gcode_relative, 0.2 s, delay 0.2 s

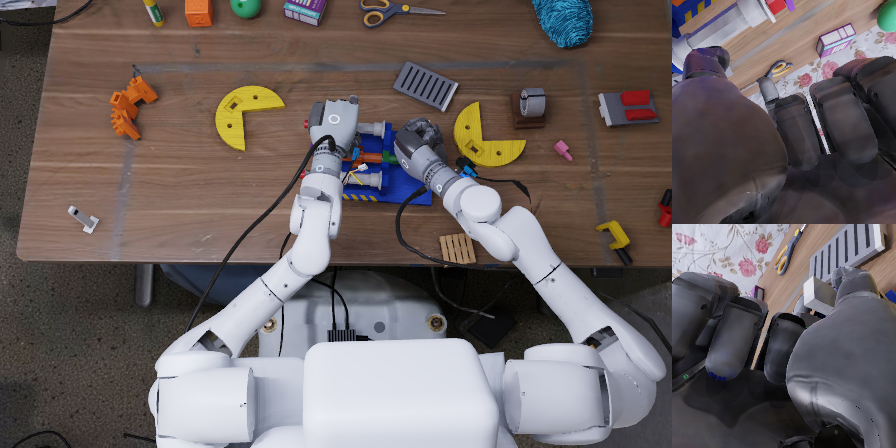R 561 -149 92, 89 -39 -25, -41 -91 -4, 26, tips -57 -150 229, -54 -183 228, -25 -142 130, -7 -151 124, 12 -154 121. L 553 6 128, 42 -7 -90, 90 17 41, 35, tips -55 143 227, -55 188 228, -20 146 129, -1 148 123, 18 153 118. Camera -14 54 1279, 29 -1 -96, -2 -100 0

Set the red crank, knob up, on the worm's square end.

T1 G91 G1 X-0.3 Y-0.1 Z24.6 A0.0 B0.0 C0.0 S28.3
T2 G91 G1 X0.0 Y0.0 Z0.0 A0.0 B0.0 C0.0 S37.0
